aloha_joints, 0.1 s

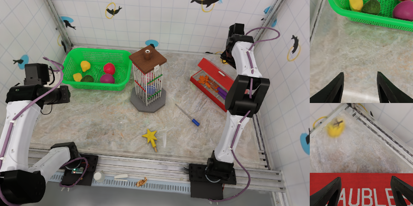R joints -5 125 120 -57 21 36, 521 -413 177, 40 -41 -82, -72 -69 -1, 62. L joints 11 53 54 -58 -1 0, 231 356 199, 55 12 -83, 21 -98 0, 40. Camera -156 -47 829, 52 2 -85, 8 -100 2
[0.195, 0.919, 0.942, -1.007, -0.012, 0.002, 0.42, -0.080, 2.183, 2.088, -0.992, 0.373, 0.625, 0.64]

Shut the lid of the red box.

[0.195, 0.919, 0.942, -1.007, -0.012, 0.002, 0.42, -0.104, 2.236, 2.094, -0.948, 0.358, 0.605, 0.64]
